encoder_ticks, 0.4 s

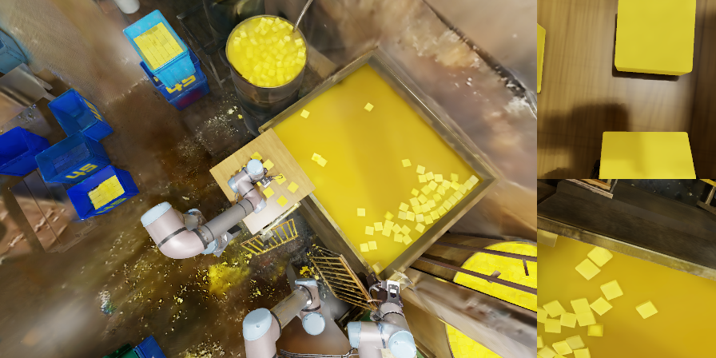R joints 44 -127 110 -94 -69 -40, 375 -409 1071, 49 0 -87, 2 100 1, 88. L joints 73 -87 120 -122 -93 -93, 464 333 756, -3 -4 -100, -97 23 2, 49. Camera 323 160 2077, 13 9 -99, 57 -82 0
2550,604,3302,976,1258,1593,88,2876,1062,3412,657,991,986,49

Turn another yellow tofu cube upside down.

2550,604,3302,976,1258,1593,88,3033,1138,3370,673,714,1160,48
